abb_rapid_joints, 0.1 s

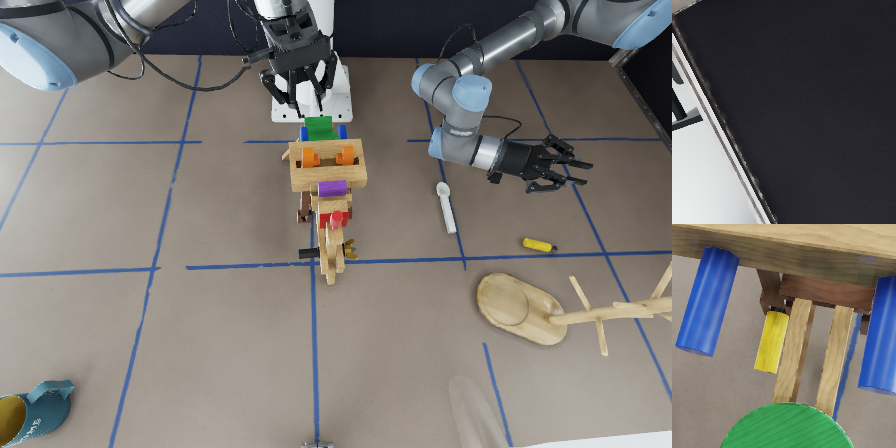R joints 27 -41 115 -111 104 59, 362 -3 285, 10 17 -98, 26 -96 -14, 42. L joints -27 -109 -97 -20 -42 39, 488 584 219, 48 85 21, -83 36 41, 34. Camera 807 5 703, -41 7 -91, 6 100 5
T_ROB_R: MoveAbsJ [26.7,-41.5,114.8,-110.5,104.4,59.3], vmax, fine, tool0;
T_ROB_R: g_MoveTo 41.5;
T_ROB_L: MoveAbsJ [-26.5,-108.8,-97.0,-19.6,-42.3,39.5], vmax, fine, tool0;
T_ROB_L: g_MoveTo 34.3;

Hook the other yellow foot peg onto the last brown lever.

T_ROB_R: g_MoveTo 42.1;
T_ROB_L: MoveAbsJ [-34.8,-108.5,-95.9,-41.8,-59.2,47.5], vmax, fine, tool0;
